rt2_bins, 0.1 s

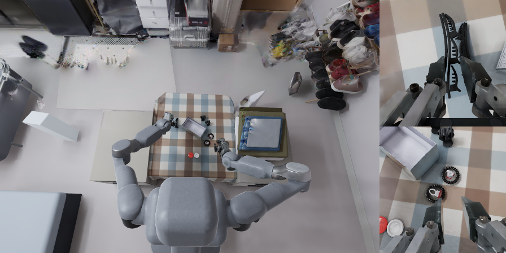R 428 -207 182, 55 15 -82, 26 -97 0, 25. L 632 146 81, 46 -10 -88, -20 -98 1, 20. Camera 63 1 1528, 34 0 -94, 3 -100 1

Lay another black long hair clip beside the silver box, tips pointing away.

0 128 128 128 128 128 128 186 130 130 122 129 127 136 234
